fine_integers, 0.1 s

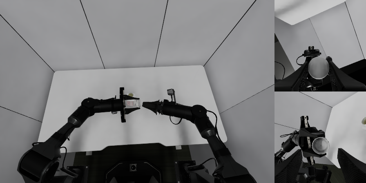R 297 -81 308, 31 92 -24, 28 -33 -90, 65. L 309 -33 294, 12 -97 -21, 91 3 41, 38. Camera 70 -16 920, 44 -3 -90, -3 -100 2
29657,-8125,30767,-18440,-547,-4997,6485,30886,-3309,29385,14836,10922,-7247,3805

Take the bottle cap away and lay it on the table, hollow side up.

30658,-5922,29871,-18446,-584,-4942,6428,30889,-3307,29402,14829,10919,-7248,1489
